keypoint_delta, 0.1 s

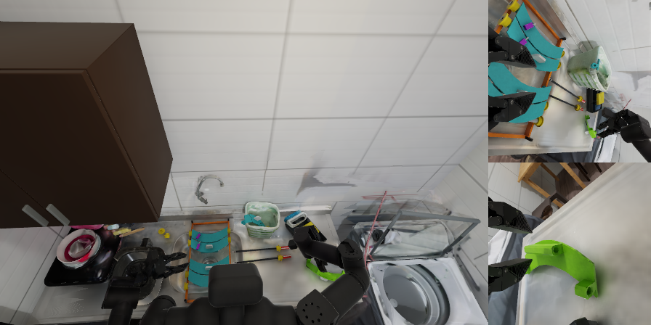R 471 1246 425, 49 75 -44, 35 29 89, 41. L -260 1135 414, 78 47 42, 48 0 -88, 40. Camera 1352, 2 72 70, 100 -3 0

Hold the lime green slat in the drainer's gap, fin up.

R503506497506496502503495493 L500500500500500500500500500
